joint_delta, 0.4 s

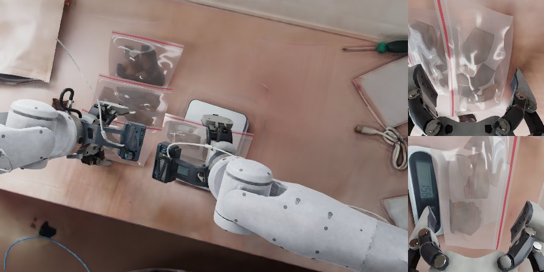R joints -33 -68 -5 -97 -66 -4 57, 424 66 55, 50 37 -78, 84 1 54, 116. L joints 24 -27 20 -100 68 -16 -13, 405 255 34, 37 -36 -86, -92 0 -39, 111. Camera 131 0 1043, 30 8 -95, 25 -97 0

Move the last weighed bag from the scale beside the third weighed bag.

R520541524431546486533510 L457532479416459459448507
